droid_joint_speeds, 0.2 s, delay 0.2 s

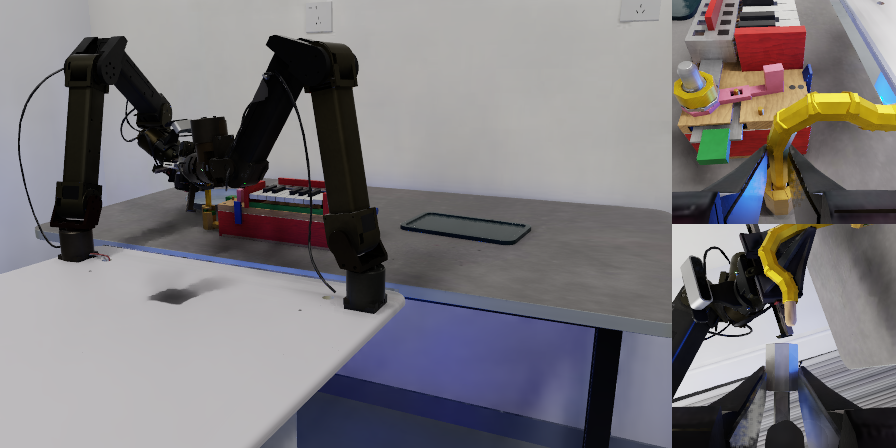R joints 80 101 45 50 21 106, 158 163 170, 53 84 -14, -30 3 -95, 20. L joints 10 106 69 -73 56 115, 289 208 108, -6 -85 -52, -100 7 0, 13. Camera -817 -631 371, 88 40 -26, 41 -91 -1

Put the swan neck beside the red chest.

[0.00, 0.16, 0.18, -0.02, 0.01, 0.00, 0.90, 0.00, 0.00, 0.00, 0.00, 0.00, 0.00, 1.00]
